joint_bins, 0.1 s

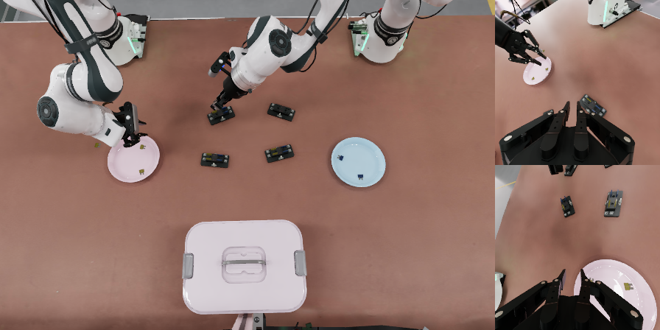R joints -2 9 15 -138 25 130 -101, 390 -360 90, -33 30 -90, 94 13 -30, 35. L joints -52 27 -13 -116 -49 167 103, 320 -104 134, -1 -56 -83, -88 41 -26, 18. Camera 869 28 1034, -35 -3 -94, -1 100 -2

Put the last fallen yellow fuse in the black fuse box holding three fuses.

126 127 125 126 123 132 129 100 133 128 124 129 126 126 141 53
